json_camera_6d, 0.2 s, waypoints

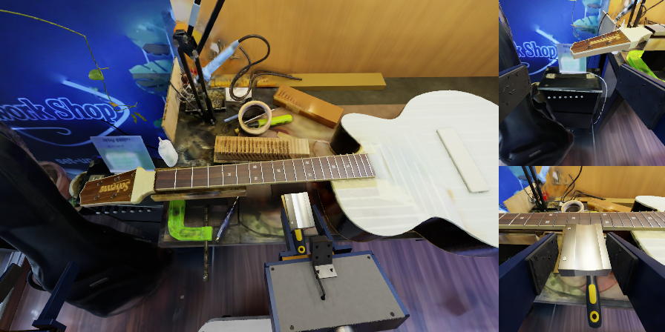R 89 89 397, -10 -61 79, 99 -9 6, 48. L -348 180 378, -5 -65 75, 100 -3 4, 86. Camera 535, 2 -45 -89
{"right": {"position": [0.089, 0.089, 0.397], "rotation": [-0.039, -0.788, -0.614, 0.994, -0.093, 0.056], "gripper": 0.048}, "left": {"position": [-0.348, 0.180, 0.378], "rotation": [0.004, -0.756, -0.655, 0.999, -0.028, 0.038], "gripper": 0.086}}

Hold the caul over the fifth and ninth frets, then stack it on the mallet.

{"right": {"position": [0.091, 0.122, 0.434], "rotation": [0.007, -0.790, -0.613, 1.000, 0.002, 0.009], "gripper": 0.004}, "left": {"position": [-0.348, 0.180, 0.378], "rotation": [0.004, -0.756, -0.655, 0.999, -0.027, 0.038], "gripper": 0.086}}
